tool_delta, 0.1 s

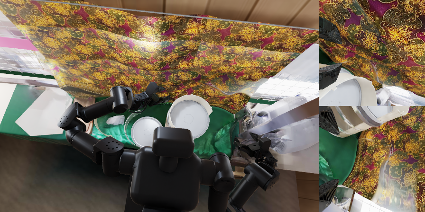R 517 1140 235, -21 59 78, 97 4 24, 95. L 65 1061 468, 68 55 48, 57 0 -82, 46. Camera 1500, 2 94 34, 100 -2 0

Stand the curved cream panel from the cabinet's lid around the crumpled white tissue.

L527530489501501498499
